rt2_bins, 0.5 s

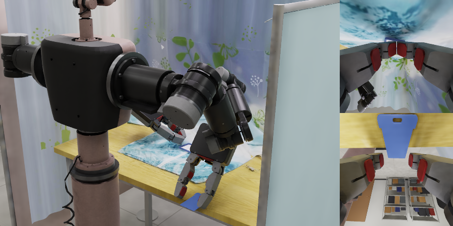R 161 -277 22, -62 3 -78, -5 -100 0, 79. L 539 29 31, 16 -85 -50, 98 18 0, 3. Camera -843 -989 752, 74 59 -33, 62 -78 0

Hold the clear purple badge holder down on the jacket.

0 126 128 125 128 128 127 61 128 128 128 128 128 128 248
